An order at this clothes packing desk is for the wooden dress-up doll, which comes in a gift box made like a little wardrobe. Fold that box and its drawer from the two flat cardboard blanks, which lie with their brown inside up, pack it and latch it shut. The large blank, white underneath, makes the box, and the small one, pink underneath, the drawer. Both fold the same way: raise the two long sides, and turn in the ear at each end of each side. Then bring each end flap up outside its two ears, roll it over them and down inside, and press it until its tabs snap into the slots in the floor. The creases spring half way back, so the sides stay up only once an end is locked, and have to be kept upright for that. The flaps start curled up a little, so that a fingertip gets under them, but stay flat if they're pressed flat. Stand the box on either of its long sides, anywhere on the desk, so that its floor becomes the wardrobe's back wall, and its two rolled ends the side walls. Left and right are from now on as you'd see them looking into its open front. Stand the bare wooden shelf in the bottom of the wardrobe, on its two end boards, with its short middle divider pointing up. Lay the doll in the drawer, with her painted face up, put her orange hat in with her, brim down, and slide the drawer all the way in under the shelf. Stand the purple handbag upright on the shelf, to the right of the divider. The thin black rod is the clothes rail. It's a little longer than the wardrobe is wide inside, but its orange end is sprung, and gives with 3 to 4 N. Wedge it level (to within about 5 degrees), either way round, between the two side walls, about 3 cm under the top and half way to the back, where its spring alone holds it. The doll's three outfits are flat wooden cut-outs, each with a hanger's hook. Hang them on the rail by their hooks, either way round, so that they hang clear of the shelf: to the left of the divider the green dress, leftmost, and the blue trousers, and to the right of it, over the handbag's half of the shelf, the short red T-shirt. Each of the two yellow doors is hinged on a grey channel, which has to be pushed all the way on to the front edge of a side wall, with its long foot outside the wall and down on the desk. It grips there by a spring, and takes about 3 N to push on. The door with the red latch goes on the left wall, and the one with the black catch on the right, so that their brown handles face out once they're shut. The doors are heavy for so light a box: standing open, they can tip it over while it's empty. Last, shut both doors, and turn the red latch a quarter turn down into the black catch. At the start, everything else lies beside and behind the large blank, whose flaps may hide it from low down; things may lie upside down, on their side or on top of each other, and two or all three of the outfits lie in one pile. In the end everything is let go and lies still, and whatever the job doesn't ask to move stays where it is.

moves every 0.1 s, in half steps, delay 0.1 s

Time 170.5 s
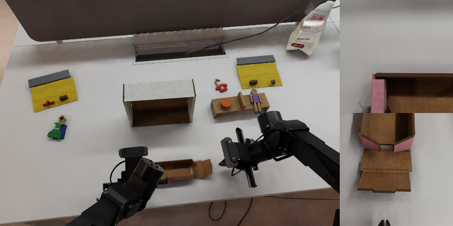C561 R537679306428569495491498600000 L472685301486584552599509512008

R495496497
R497498497
hold
hold
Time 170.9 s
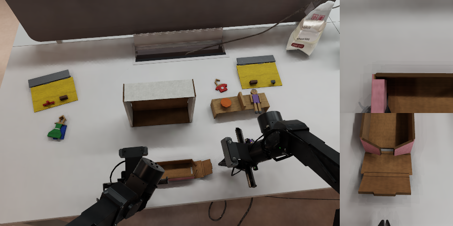C561 R537679306427568495490498600000 L472685301486584552599509512008

R496526499499498504500
R492550500500498508500
R481540499501498506500
R469512501
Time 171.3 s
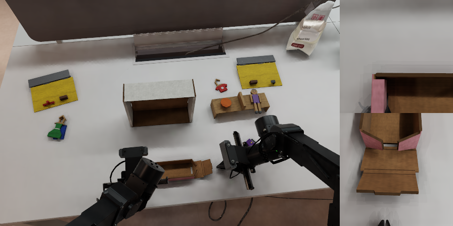C561 R536683306425566493490499599000 L472685301486584552599509512008

R464482503
R467468500
R471458501
R469458501
